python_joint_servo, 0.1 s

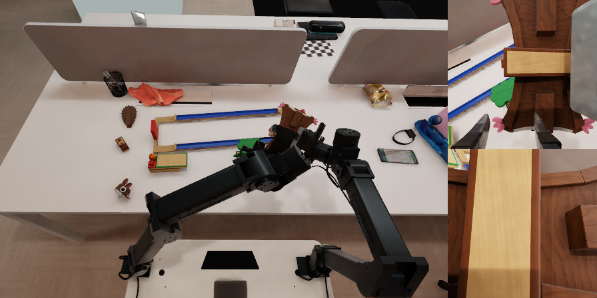R joints -1 70 60 -22 -39 -58, 359 -204 251, 66 61 -43, 73 -43 53, 31. L joints -68 119 134 -66 -46 -27, 287 -113 308, 81 -18 -56, -33 -92 -19, 43. Camera -93 41 915, 53 -2 -85, 0 -100 2
right.servo_j([-0.019, 1.217, 1.040, -0.379, -0.674, -1.017])
right.gripper.move(0.031)
left.servo_j([-1.191, 2.069, 2.346, -1.151, -0.800, -0.467])
left.gripper.move(0.043)

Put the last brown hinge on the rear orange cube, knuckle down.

right.servo_j([-0.019, 1.217, 1.039, -0.379, -0.675, -1.016])
right.gripper.move(0.000)
left.servo_j([-1.120, 2.042, 2.368, -1.212, -0.770, -0.452])
left.gripper.move(0.044)
